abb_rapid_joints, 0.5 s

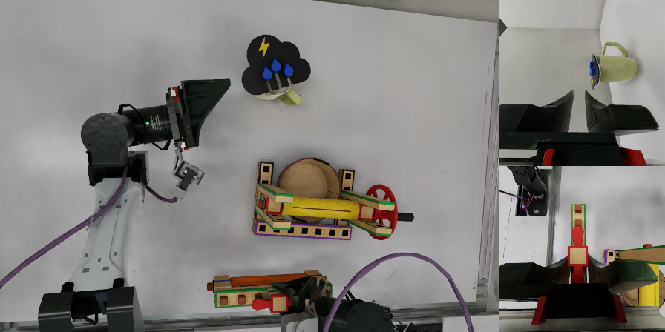R joints 52 86 56 -11 -33 -25, 179 50 135, -5 83 -56, 100 4 -3, 31. L joints 1 133 81 60 81 83, 543 168 166, 21 -98 0, 1 0 -100, 21. Camera 449 208 702, -5 -17 -98, 4 -99 16
T_ROB_R: MoveAbsJ [51.7,86.2,55.6,-11.2,-33.4,-24.8], vmax, fine, tool0;
T_ROB_R: g_MoveTo 31.3;
T_ROB_L: MoveAbsJ [1.5,132.9,81.2,59.8,80.7,83.2], vmax, fine, tool0;
T_ROB_L: g_MoveTo 21.5;

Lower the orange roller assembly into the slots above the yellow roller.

T_ROB_R: MoveAbsJ [50.3,83.0,75.5,-32.5,-32.8,-25.1], vmax, fine, tool0;
T_ROB_R: g_MoveTo 19.2;
T_ROB_L: g_MoveTo 22.0;
